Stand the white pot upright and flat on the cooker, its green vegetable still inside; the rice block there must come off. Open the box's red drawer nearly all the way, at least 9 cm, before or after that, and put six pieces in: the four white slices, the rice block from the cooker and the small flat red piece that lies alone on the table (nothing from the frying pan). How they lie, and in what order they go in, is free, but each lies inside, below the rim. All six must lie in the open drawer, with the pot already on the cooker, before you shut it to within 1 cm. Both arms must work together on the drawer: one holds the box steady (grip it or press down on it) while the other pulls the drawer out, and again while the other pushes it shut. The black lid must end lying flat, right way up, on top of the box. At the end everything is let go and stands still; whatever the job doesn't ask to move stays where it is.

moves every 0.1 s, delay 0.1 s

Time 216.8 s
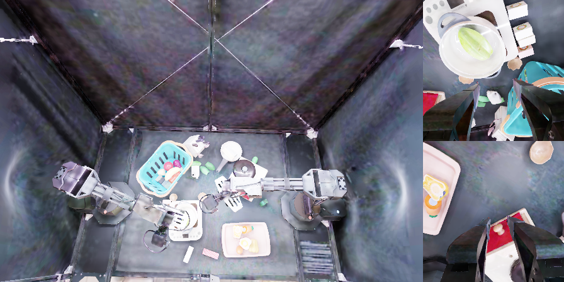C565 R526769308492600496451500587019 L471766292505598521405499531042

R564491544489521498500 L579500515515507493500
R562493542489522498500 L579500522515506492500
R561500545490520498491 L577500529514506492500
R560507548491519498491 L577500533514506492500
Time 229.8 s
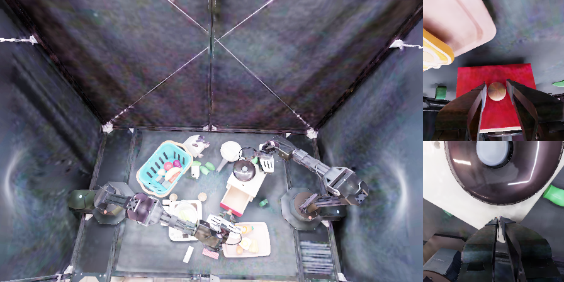C565 R566779343486596477501523597000 L528796295524581553411497545032

R502466496 L493451482499501497500
R489460476501502499500 L479440481498507499500
R478464455504503499500 L466435481496514500500
R469479436504502499500 L449443489495520503500
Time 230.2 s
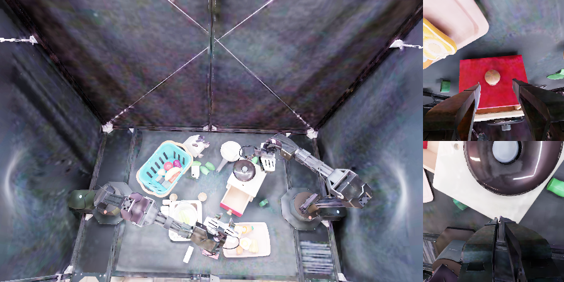C565 R564768336489597478506523597000 L522784289525583549415495552040

R466490430504501498500 L438454494494523506500
R463500431504503497514 L437469496494525507500
R460504432504503497508 L439480497494526507500
R457507435504503498510 L436491496494527508500
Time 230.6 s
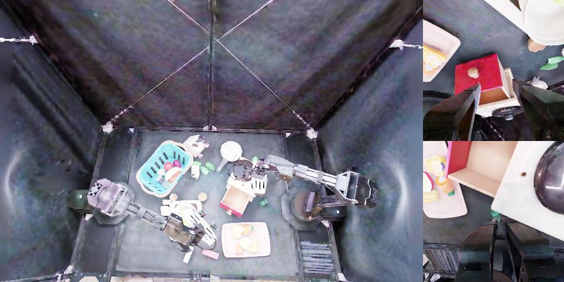C565 R553766315492598483511518598006 L503775288528588538432490573040

R455510437504503498500 L432494495494527508500
R454511437504503498510 L429497494494527509494
R453511437504504498507 L428499494494527510494
R454510437504504498511 L428501495494527510494
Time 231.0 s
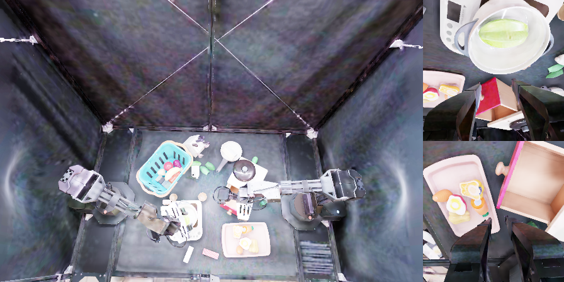C565 R535770289495599489519512597018 L477773286526595519467490594035

R453510437504503498508 L428502495494527510500
R454508437504503498511 L439514495495523509500
R454510438505504497507 L448526496496518508500
R456514439505504497511 L468545499498510506500
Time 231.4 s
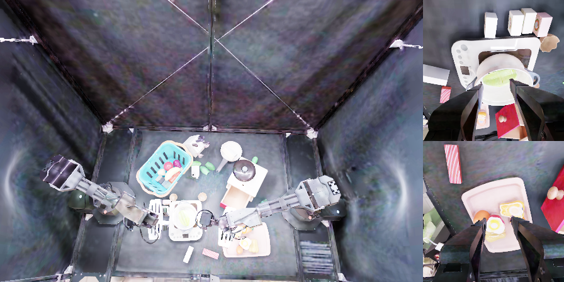C565 R521774269498600494525507597030 L457776284520598507495494600033

R457518441504504498508 L484557500499503503500
R473535462503503499500 L493552502
R487550480 L495542502
R495546496 L496525502
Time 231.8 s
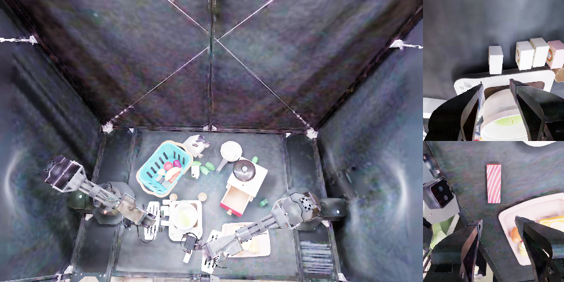C565 R509784251502600498529501596039 L452792284517598504501495600033

R499539501 L497512502
R501521503 L497505501
R501508503 L497504502
R501501504 L497503502
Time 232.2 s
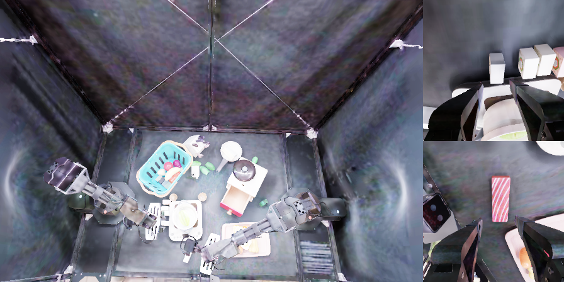C565 R508796250501600498529501596039 L452796284517598504501495600033

R502500504 L497503502
R501499504 L497503502
R501499504 L496503502
R501499504 L497502501
R501499504 L497502501
R501500505 L498502502
R502500504 L498502501
R501499504 L499502501
R501499504 L498502502
R501499504 L498502501
R501499503 L498501501
R501499504 L497502501
R501499504 L498502501
R501499504 L499501501
R500499505 L499501501
R500498504 L497503501
R500498504 L497502501
R501498504
R501499504 L497502502
R500498504 L498502501
R502499504 L498502501
R500498504 L498502501
R497507508502499500500 L498512503501502500500
R494517510504499501500 L499520504501504498500
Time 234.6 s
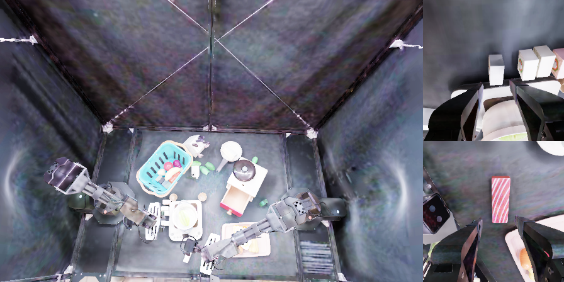C565 R508797250501600499529501596039 L452797284517598505501495600033

R494519509503499501500 L501524503501503498500
R496517507 L501524504
R498515505 L499515504
R499516506 L498508503
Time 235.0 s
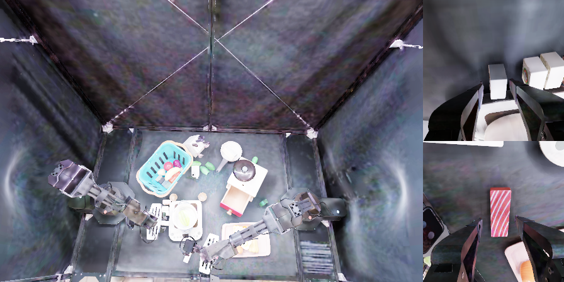C565 R506803251500600501529499596039 L452803284520598505504494600033

R500510506 L498503504500499500468
R501505506 L498503503500499501468
R500500506 L498502503500499501482
R501499506 L497502503500499501483
